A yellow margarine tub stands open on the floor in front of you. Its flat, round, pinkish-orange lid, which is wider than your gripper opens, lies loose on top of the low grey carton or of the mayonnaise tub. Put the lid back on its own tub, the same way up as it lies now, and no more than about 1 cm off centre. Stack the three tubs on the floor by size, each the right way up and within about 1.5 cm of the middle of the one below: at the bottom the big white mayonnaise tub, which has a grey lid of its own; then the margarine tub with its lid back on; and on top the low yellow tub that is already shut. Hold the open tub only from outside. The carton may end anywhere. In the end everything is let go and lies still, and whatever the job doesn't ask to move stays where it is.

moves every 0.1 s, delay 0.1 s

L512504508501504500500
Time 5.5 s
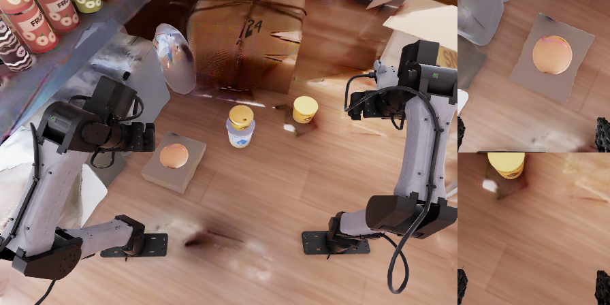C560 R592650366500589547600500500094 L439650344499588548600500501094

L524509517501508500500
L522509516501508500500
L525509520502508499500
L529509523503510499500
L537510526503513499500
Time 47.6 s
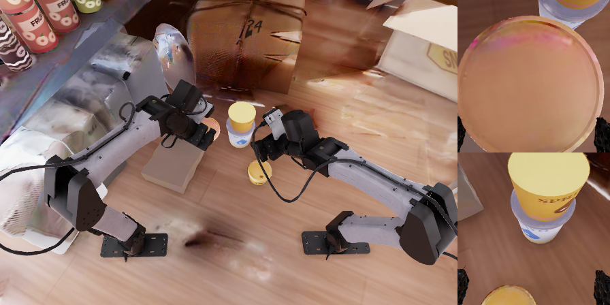C560 R527685365454565560579500561092 L478681370525590537583500445092

R532542445485494485500 L530478510497504502500
R529538455487496487500 L522482506498503501500
R528542455486496486500 L521485507498503502500
R527547454485495485500 L521486509497503502500
R530551450484494484500 L529483516497504502500
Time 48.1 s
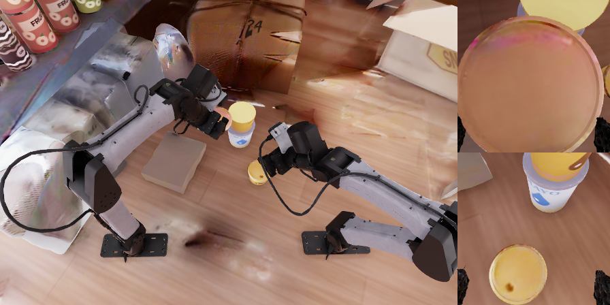C560 R531689354455572553576500564092 L488674377526590536581500441092

R527544458486496486500 L522488509498503502500
R518545473489497488500 L522493508497504502500
R509545486491498490500 L521497507497504503500
R505547492491499491500 L525496513498504502500
R502541495494499493500 L522499509497504502500
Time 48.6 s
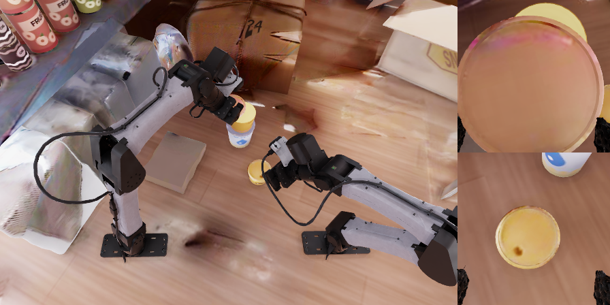C560 R534700349460580544575500567092 L500671387528589535579500438092

R503529494496499495500 L514505502497504502500
R505521492497499496500 L508509498497503502500
R507519491496499496500 L506512495497503502500
R508520489496499495500 L507513496497502502500
R509521489495499495500 L508515497498502501500
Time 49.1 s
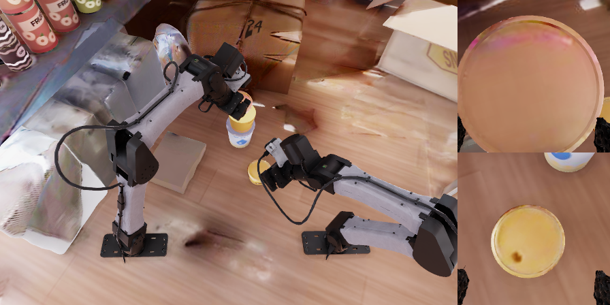C560 R532701350459579545574500567092 L502673389527590534578501438092

R510521488495499495500 L508515497498502501500
R510521488495499495500 L508514498
R511521488495499494500 L510511500
R511522488495499494500 L510510500
R511521488495499494500 L509509499
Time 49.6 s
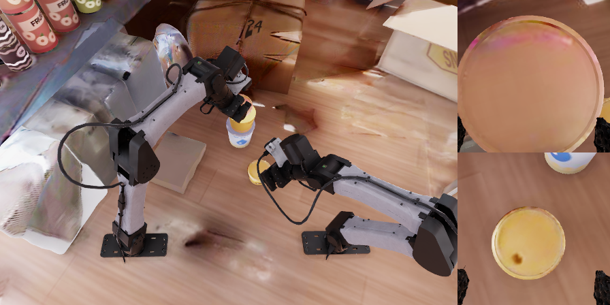C560 R532701350459579545574500567092 L503676389526590534578501438092

R511522488495499494500 L508508497
R511522488495499494500 L507507496
R511521488495499494500 L507506496
R511522488495499494500 L506506496
R511522488495499494500 L506505496
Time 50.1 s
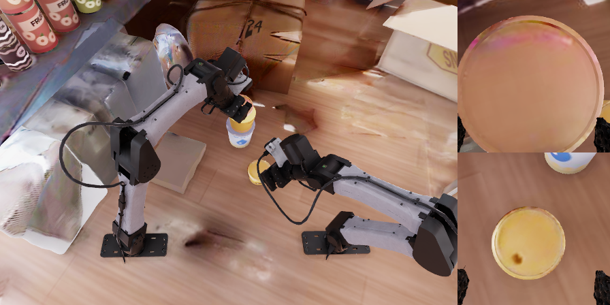C560 R532701350459579545574500567092 L503677389526591533578501437092

R511521488495499494500 L506505496
R511521488495499494500 L506504496
R511522488495499494500 L506504496
R511521488495499494500 L506504497
R511522488495499494500 L505504497
R511522488495499494500 L505504498
R511522488495499494500 L504504497
R511522488495499494500 L504504497
R511522488495499494500 L504504497
R510518489495499495500 L504503497
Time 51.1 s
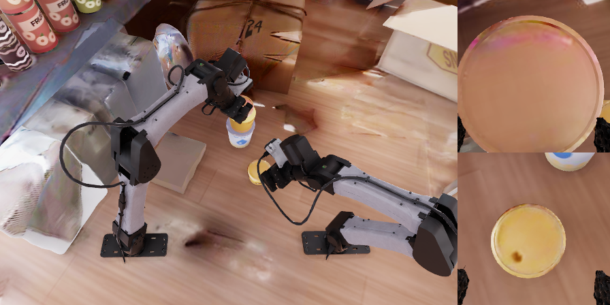C560 R533703349460580544574500567092 L503677389526591533578501437092

R507512492497500496500 L505503498
R505507495498500497500 L504502498
R504506495498500497500 L503502498
R504506495498500498500 L503502499
R504506495498499498500 L503502499
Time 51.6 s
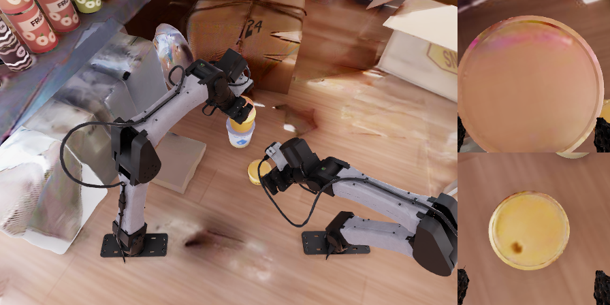C560 R533705348461581543574500567092 L504677389526591533577501437092

R505506496498500498500 L503502499
R504505496498500498500 L503502499
R504505496 L503502499
R504505496 L503502499
R504505496 L502501499
R504505496
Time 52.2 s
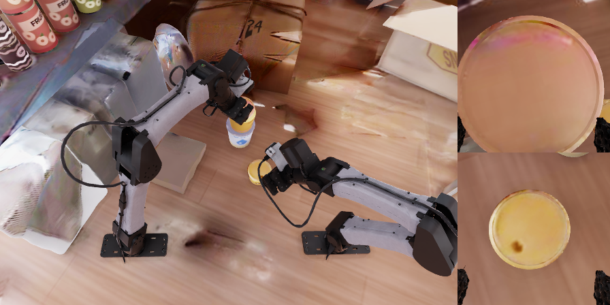C560 R533705348461581543574500567092 L504678389526591532577501436092

R504505496
R504504496
R503503497
R503502497
R503502498
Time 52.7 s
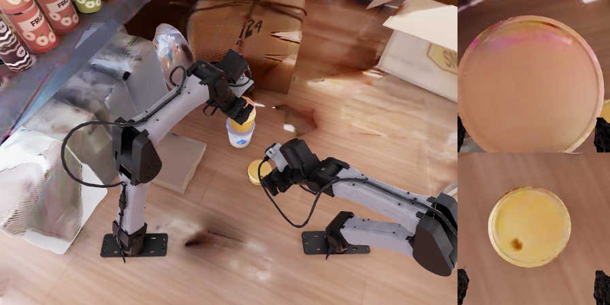C560 R534706347461582542574500567092 L504678389526591533577500436092

R499507501 L502505499
R495511504 L503511500
R491515507 L503513500
R487513511 L503510501
R484509514502500503500 L503506503
R483508516503500503500 L503504504
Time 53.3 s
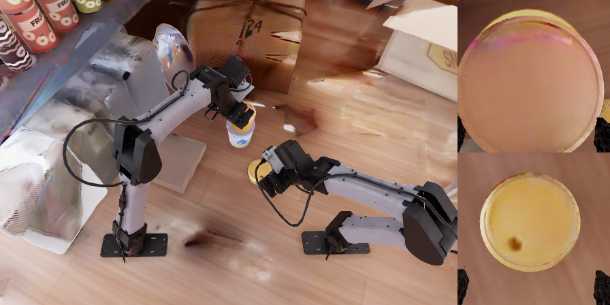C560 R532713349465585538574500568092 L505684389526592531577500436092

R482507516504500504500 L503503504
R483507516504500504500 L503504503
R486502513504500504500 L501503502
R487502511503500504500 L500502501
R487502510503500503500 L499502499
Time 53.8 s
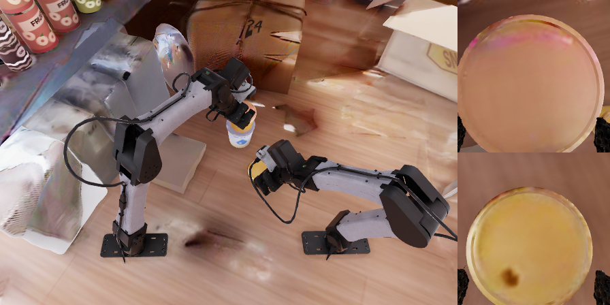C560 R529717352464585539573500568092 L506684390527591533577500436092

R489502509502500503500 L499502499
R490501509502501503500 L499502499
R490499509503501503500 L498502499
R490499510503501503500 L498502499
R490500509502501503500 L498502499
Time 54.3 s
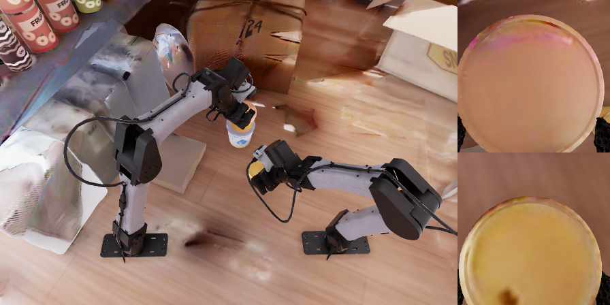C560 R527720354464585539573500568092 L506684390527590533577500436092

R490499510502501503500 L498502499
R490499510502501503500 L498502499
R491496509502501503500 L498502499
R491494509503501503500 L499502499
R492492508503501504500 L498502499
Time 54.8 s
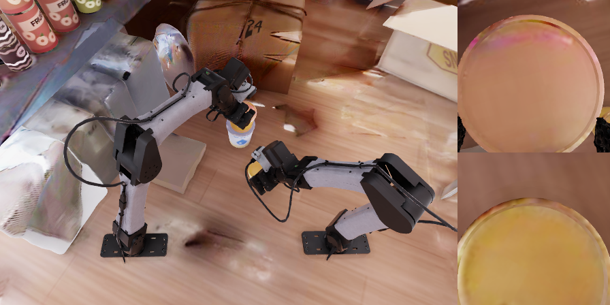C560 R526722354464585539573500568092 L506685390527590533577500436092

R492492508503501504500 L498502498
R493493507502501503500 L498502498
R493493507502501503500 L498502498
R493494507502501503500 L498502498
R494494506502501503500 L498502498
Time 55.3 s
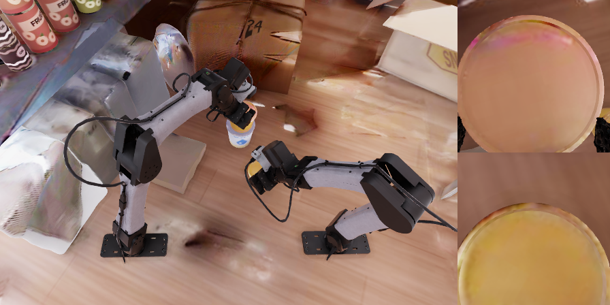C560 R526721355464584539573500568092 L506685390528590533577500436092

R494494506502501503500 L498502498
R494494506502501503500 L497502498
R494494506502501503500 L498502498
R494494506502501503500 L498502498
R494494506502501502500 L497502498
R494494506502501502500 L498501498
R494495505 L498501498
R494494506 L498501498
R495495506 L497502498
R495494506 L497501498
R495494506 L498501498
R495494506 L498501498
R495494506 L498502498
R495494506 L498501498
R495494506 L498501498
R495495505 L498502498
R496496504 L498501498
R499498502 L498501498
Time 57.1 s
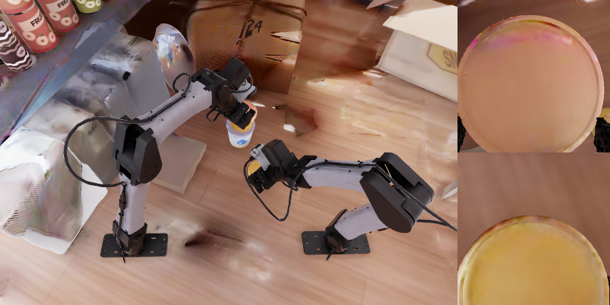C560 R524720356462583541573500568092 L506685390528590533577500436092

L498501498
L498501498
R500499501500500500495 L498501498499500501514
R500499501500500500495 L498502498
R500499501500500500494 L498501498
R500499501500500500494 L498501498
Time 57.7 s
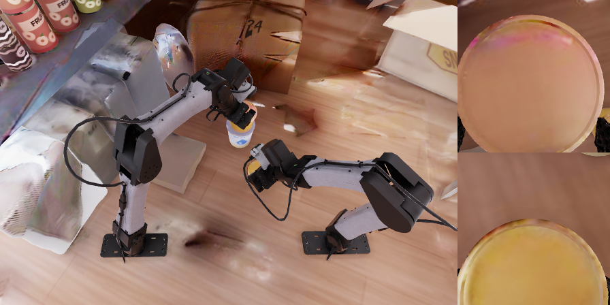C560 R524720356462583541573500568087 L506685390527590533577500436093

R500500501500500500494 L498501498
R500500501500500500495 L498501498
R500499501500500500495 L498501498
R500500501500500500507 L492490491
L486480484
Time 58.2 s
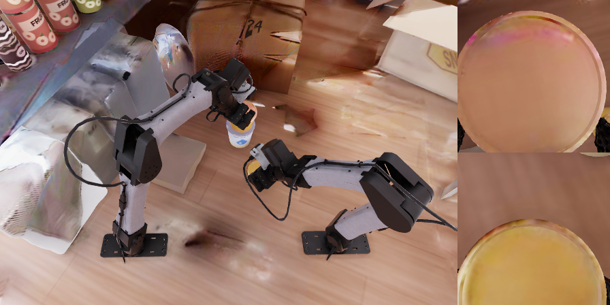C560 R524720356462583541573500568087 L506685390527591532577500436093

L474473480501498499500
L465463478504496497500
L464460482506495496500
R500487501 L460464490507492495500
R500475501 L455473496507490495500
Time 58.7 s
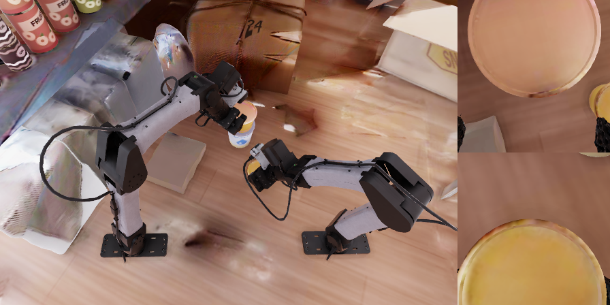C560 R524720356462583540573500568087 L497679381527590533578500437093

R500468501 L456481499507490496500
R501458502 L459478502509490495500
R502454501 L462474504512490494500
R504455500 L461474504512490494500
R505455500499501498500 L464474505512490494500
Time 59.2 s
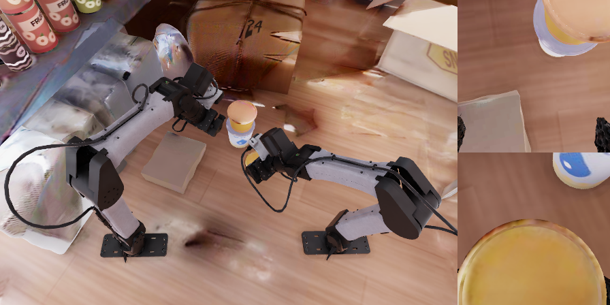C560 R521705359461582542574501568087 L479678379524589538585500447093

R506456500 L469475506511491494500
R506457500498501498500 L473478505511493495500
R507456501 L482481505509495496500
R508457501498501497500 L490482506508497496500
R507458500498500497500 L496482507507499497500
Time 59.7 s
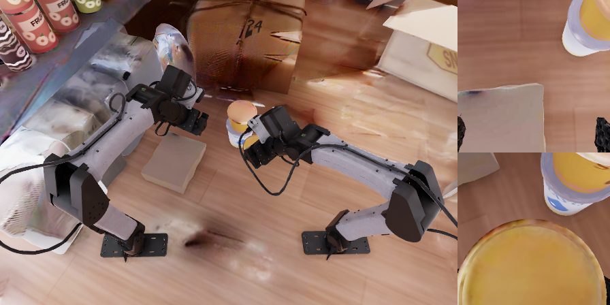C560 R520687363461581543575501566087 L470675379523586544589500454093

R506459500498500497500 L497483506507499497500
R506463500497500496500 L497484506507499497500
R507467500496500495500 L497484506507499497500
R505468506496500495500 L497484505506499497500
R503470511497501496500 L497484505506499497500
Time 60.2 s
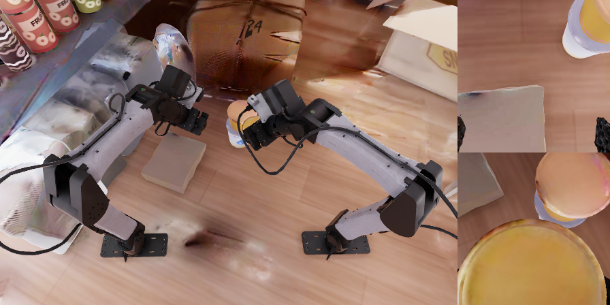C560 R518666368461581545576501564087 L470675379524586545589500454093

R501473514497501496500 L497483505506499497500
R498484520497501496500 L497483505506499497500
R496492526497502496500 L497483505506499497500
R494498530497502496500 L497483505506499497500
R492505531497502496500 L497483505506499497500
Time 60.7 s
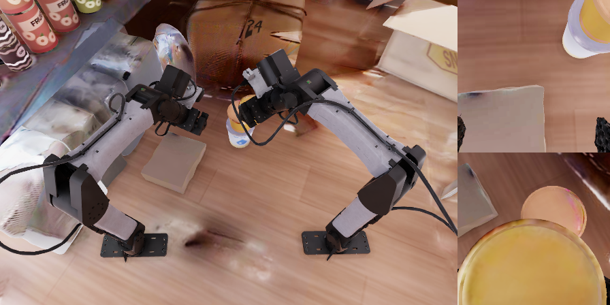C560 R515659379464582545579501561087 L470675379524586545589500454093

R492507529498501497500 L497484505506499497500
R494508526499501498500 L499487504505500498500
R496507521 L501492503503500499500
R497508514 L501496502
R498508508 L501496502
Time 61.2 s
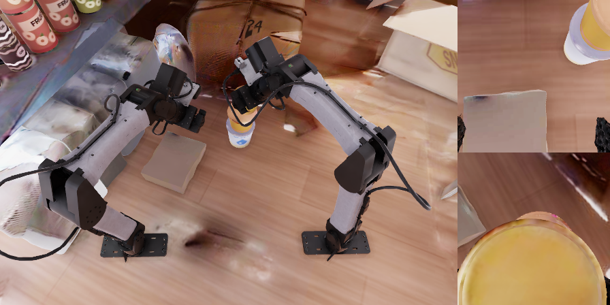C560 R511664391467583544581501558087 L469672380525584549589500455093

R498508505 L501496502
R497509506 L501497502
R497511507 L501496502
R497515507 L501496502
R497516506 L501496502
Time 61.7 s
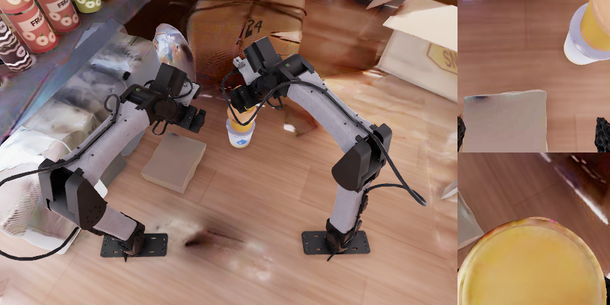C560 R511665392467583545581501558087 L469672380525584549589500455093

R497515506 L501496502
R498512505 L501496502
R498509504 L501496502
R499507503 L501497502
R500507503 L501496502
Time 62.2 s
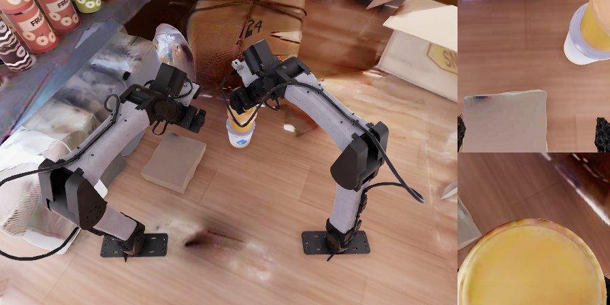C560 R510667393467583545581501558087 L469672380525584549589500455093

R500507502 L501497502
R500507502 L501497502
R500507502 L501497502
R500507501 L501497502
R500507501 L501497502
R500507501 L501497502
R500507501 L501497502
R500507501 L501498501
R500506501
R500503502
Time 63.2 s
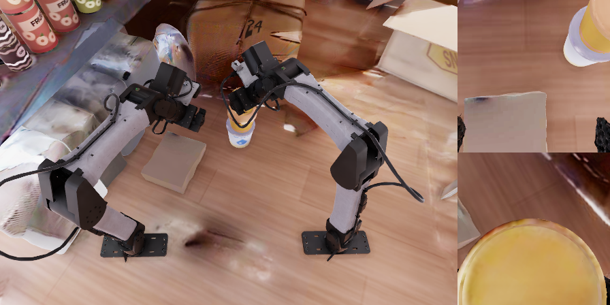C560 R510669393468583545581500559087 L469671380525583549589500455093

hold
hold
hold
hold
R499507502
R499512504
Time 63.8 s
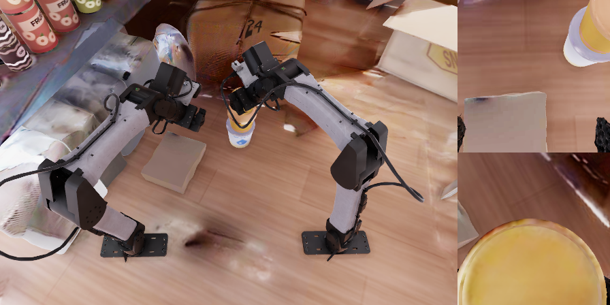C560 R510670394468583545581500559087 L469671380525583549589500455093

R498515504
R497512504
R496508504
R496506503
R497506503
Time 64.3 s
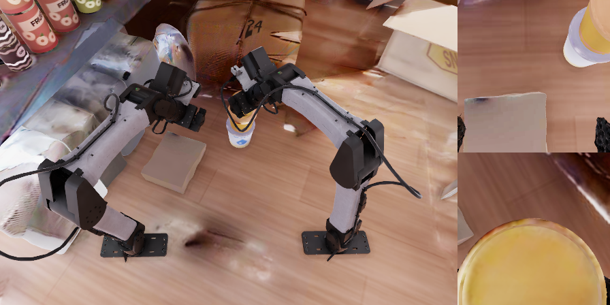C560 R510675395468584545581499559087 L470671380525583549589500455093

R497507502
R497507502
R497507502
R497505501
R499505500
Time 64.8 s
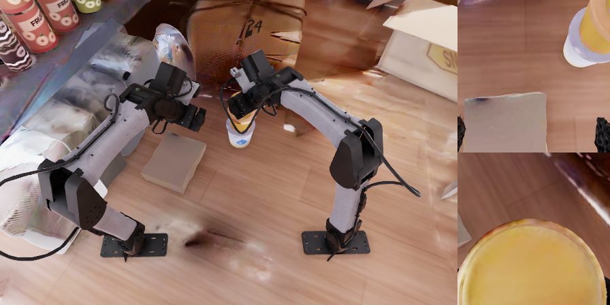C560 R509676396467582546581499559087 L470671380525583549589500455093

R500505498499501499514
R500505498498501499507
R501505498498501499505
R501506497
R501506497
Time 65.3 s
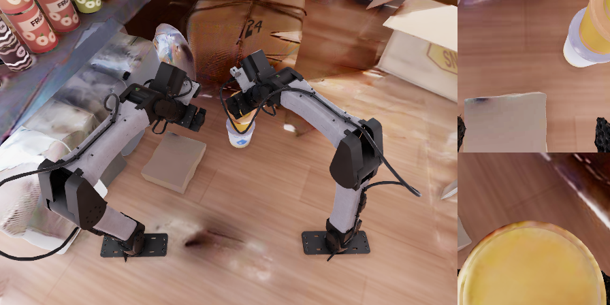C560 R509676397467582547581499559093 L470671380525583550589500455093

R501506496
R506493490
R511480483
R522467470
R532454457
R537454450
R539464447
R539486447497501498500
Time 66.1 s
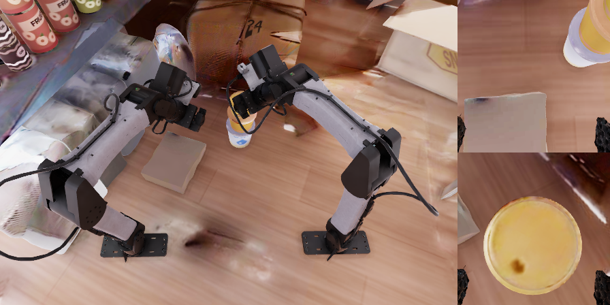C560 R516663387465580549581500559093 L470671380525583550589500455093

R529502460494501496500
R528505462494501496500
R528502463495501497500
R530500459496501498500
R528495462497500499500
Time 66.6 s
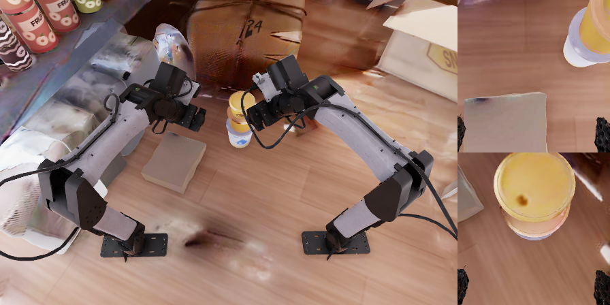C560 R525662373466581547581500559093 L470671380525583550589500455093

R521496471497500499500
R518501475496500498500
R517504476495501497500
R518504475495501497500
R518501476496501497500
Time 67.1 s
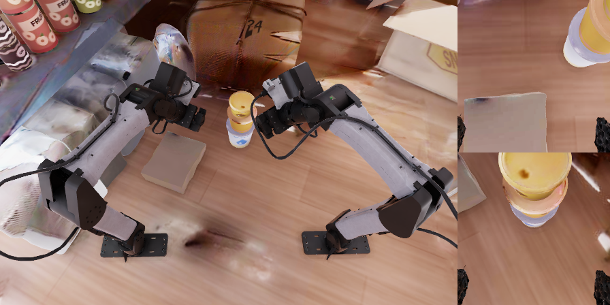C560 R529661368466581548581500559093 L470671380525583550589500455093

R517500477497501498500
R516502478496501497500
R515503479496501497500
R515503479496501497500
R514503481496501498500
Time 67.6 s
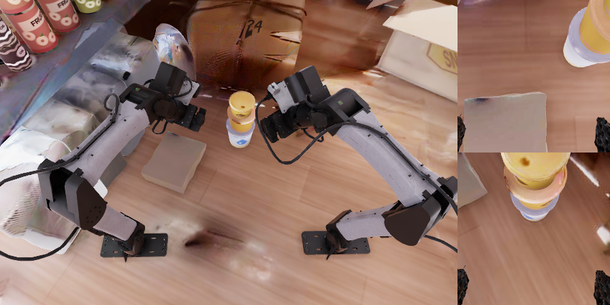C560 R531661365466581548581500559093 L470671380525583550589500455093

R513503483496501498500
R511503485496501498500
R510503486496501498500
R510503486496501498500
R510503486496501498500
R510503486496501497500
R509503486496500497500
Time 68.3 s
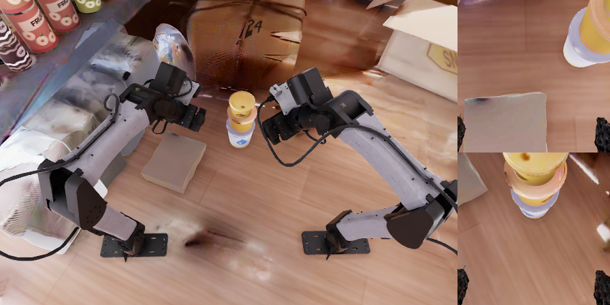C560 R532661364466581548581500559093 L470671380525583550589500455093

R508503488497500498500
R507502490497501498500
R507502491497501499500
R507502491
R507501492
R506501491
R506502491
R506501491
R506502491
R506502492
R506501492
R506501491
R506501491
R506502491
R506501492
R506501492
R506502492
R506501491
R506501491
R506502491
R506501492
R506501492
R506501492
R506501491
R506502491
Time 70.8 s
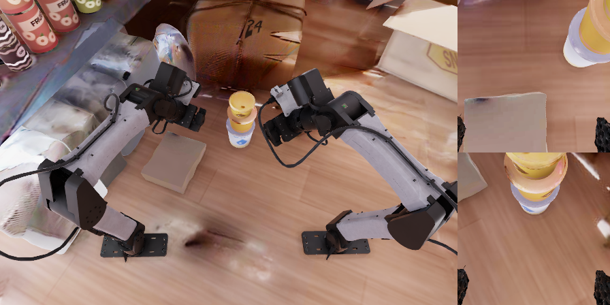C560 R533661363466582546581500559093 L470671380525583550589500455093

R505501493
R505501494
R504502494
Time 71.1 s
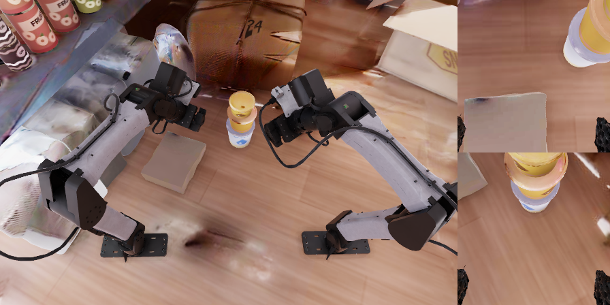C560 R533661362466582546581500559093 L470671380525583550589500455093

done
